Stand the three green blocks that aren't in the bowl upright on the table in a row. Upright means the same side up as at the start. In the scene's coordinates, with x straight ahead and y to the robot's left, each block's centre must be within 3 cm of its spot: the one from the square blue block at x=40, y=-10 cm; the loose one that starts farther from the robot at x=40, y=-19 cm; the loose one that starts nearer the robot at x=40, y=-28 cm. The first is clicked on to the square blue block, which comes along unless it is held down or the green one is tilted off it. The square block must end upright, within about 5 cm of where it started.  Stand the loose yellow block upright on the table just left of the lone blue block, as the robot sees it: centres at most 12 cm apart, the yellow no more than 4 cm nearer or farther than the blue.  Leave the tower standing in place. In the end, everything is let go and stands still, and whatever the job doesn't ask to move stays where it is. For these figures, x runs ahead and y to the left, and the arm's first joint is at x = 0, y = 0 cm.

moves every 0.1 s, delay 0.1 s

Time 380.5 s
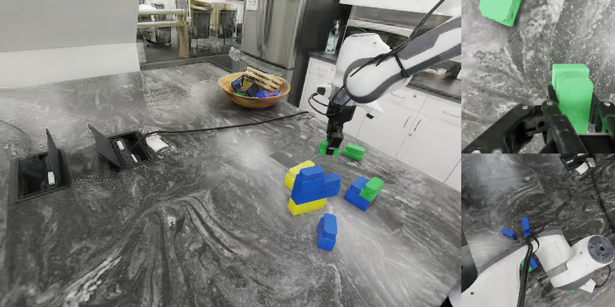C535 R588614421504600499473500404031e648492336

R533499480501526504490
R531506481501523504490
R527511483502518504490
R518510486502512504490
R509513489502507504490
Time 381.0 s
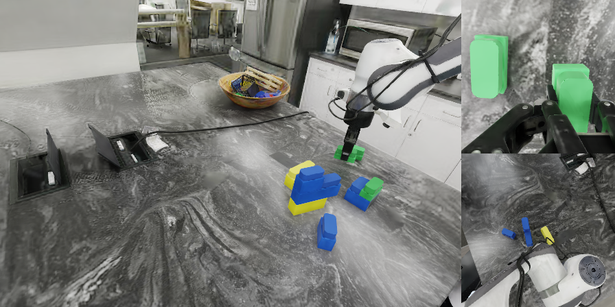C535 R600617417503600498449500414031e657491334

R503513492502504504490
R500512495502503503490
R499511497502502502490
R499510498501502502490
R498511500
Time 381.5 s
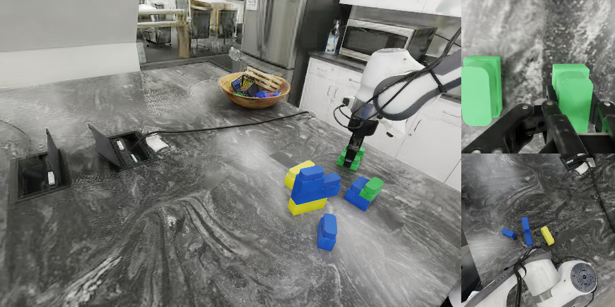C535 R602621415502600499447500415031e658491334

R498512500
R495508498501502502533
R492503494501501502533
R492501494501501503533
R492500495501501503525
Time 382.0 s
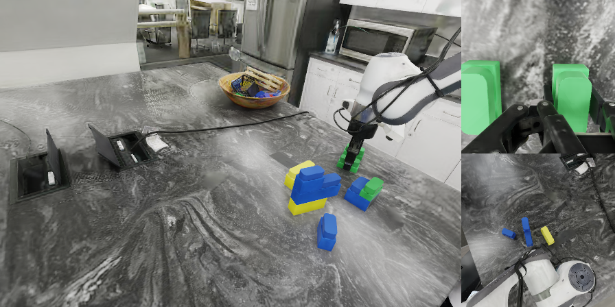C535 R602624415503600499447501415047e657491334

R492500495501501503517
R493499495500502502508
R493499495
R493499495
R493499496
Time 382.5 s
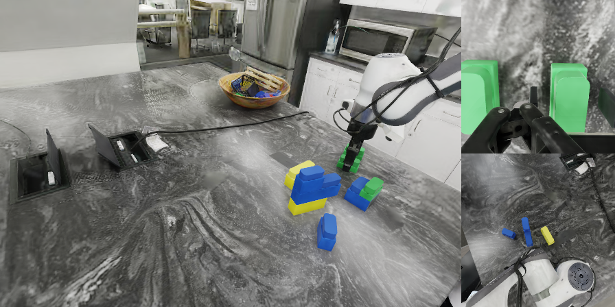C535 R602624414502600500446501416064e657491334

R495499496
R497499497
R498499498
R499499499
hold
